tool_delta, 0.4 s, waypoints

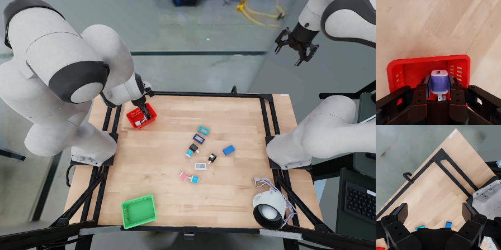R 414 532 547, 0 100 0, 70 0 -72, 85. L -219 891 461, 19 94 -28, 54 -33 -77, 27. Camera 930, 2 91 41, 100 -2 0

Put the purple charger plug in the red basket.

R500500499500500498500 L510500499499501500474
